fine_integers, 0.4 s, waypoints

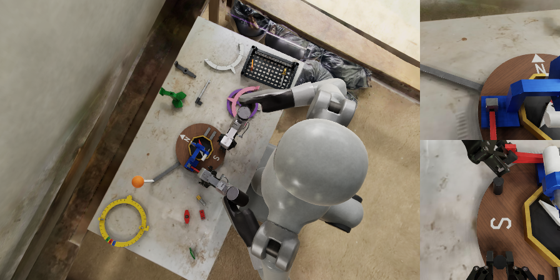R 260 -31 46, 9 70 -71, 99 -13 0, 15. L 297 124 57, 70 -10 -71, -14 -99 0, 8. Camera 256 127 1434, 6 -12 -99, -91 -42 0
26034,-3062,4613,-18925,-16528,-7838,1499,29721,12421,5671,28498,-1948,11713,769

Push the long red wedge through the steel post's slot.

26029,-3070,4607,-18927,-16531,-7839,0,30063,12326,5654,28496,-1939,11680,0
